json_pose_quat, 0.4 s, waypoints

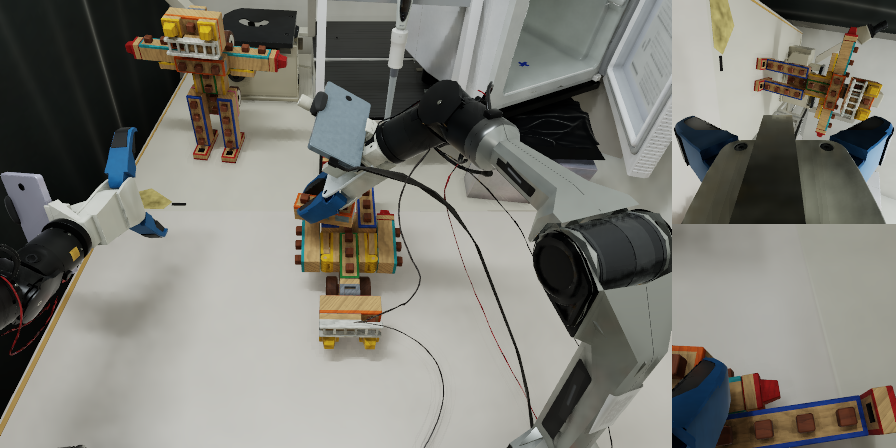R 389 -9 158, 19 65 -74, 98 -21 6, 29. L 421 248 175, 94 -12 -33, 35 13 93, 47. Camera -136 -16 705, 66 -5 -75, -3 -100 5
{"right": {"position": [0.389, -0.009, 0.158], "rotation": [0.206, -0.719, -0.593, -0.299], "gripper": 0.029}, "left": {"position": [0.421, 0.248, 0.175], "rotation": [0.468, 0.564, 0.589, 0.341], "gripper": 0.047}}

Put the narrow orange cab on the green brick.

{"right": {"position": [0.333, -0.039, 0.156], "rotation": [0.246, -0.680, -0.633, -0.275], "gripper": 0.000}, "left": {"rotation": [0.467, 0.564, 0.590, 0.340], "gripper": 0.048}}
